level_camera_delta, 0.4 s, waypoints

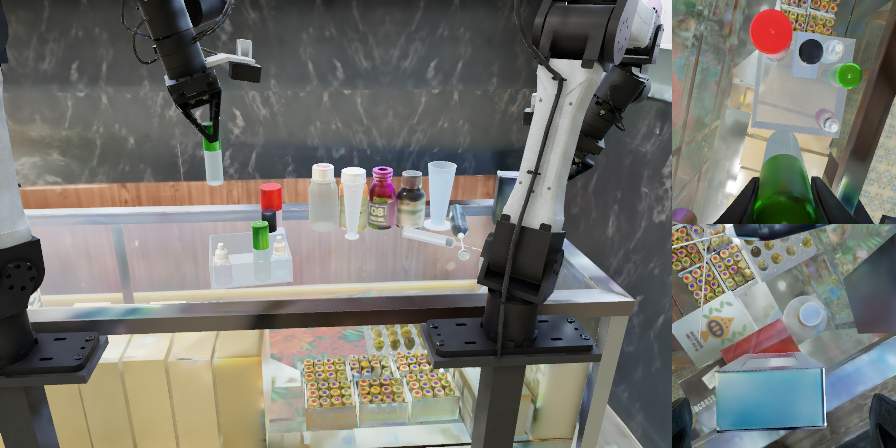R 370 274 869, -39 90 17, 40 1 91, 81. L -187 181 788, 25 96 9, 34 0 -94, 24. Camera 409, 0 39 92, 100 0 0

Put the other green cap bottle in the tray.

R500500500500500500501 L525493458500501499494
